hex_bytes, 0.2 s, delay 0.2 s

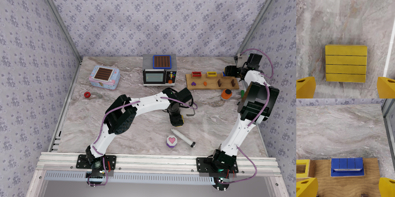R 503 794 688, 1 68 73, 100 3 -4, 65. L 145 862 406, 28 96 4, 9 2 -100, 64. Camera 906, -2 85 53, 100 2 0

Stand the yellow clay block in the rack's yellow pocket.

8008008008008008004B27F080384A7F47DB7F950A
